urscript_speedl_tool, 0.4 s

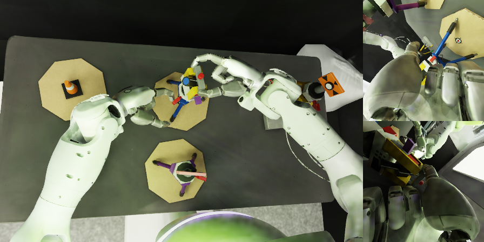R 164 602 213, -89 41 -21, 22 -2 -97, 60, tips -58 -55 202, -57 -128 201, -29 -73 101, -9 -77 96, 11 -85 87. L 90 710 145, 75 63 -22, 18 12 98, 66, tips -54 59 199, -53 137 198, -23 80 98, -2 81 92, 15 86 84. Camera 857, 19 97 16, 98 -19 0

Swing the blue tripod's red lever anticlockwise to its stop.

speedl(in_tool([0.000, 0.000, 0.000, 0.00, 0.00, 0.00]), a=5) # right
rq_move(117) # right
set_thumb([0.000, 0.000, 0.000]) # right
set_index([0.000, 0.000, 0.000]) # right
set_middle([0.000, 0.000, 0.000]) # right
set_ring([0.000, 0.000, 0.000]) # right
set_little([0.000, 0.000, 0.000]) # right
speedl(in_tool([0.002, 0.001, -0.001, 0.00, 0.00, 0.00]), a=5) # left
rq_move(71) # left
set_thumb([0.000, 0.000, 0.000]) # left
set_index([0.000, 0.000, 0.000]) # left
set_middle([0.000, 0.000, 0.000]) # left
set_ring([0.000, 0.000, 0.000]) # left
set_little([0.000, 0.000, 0.000]) # left
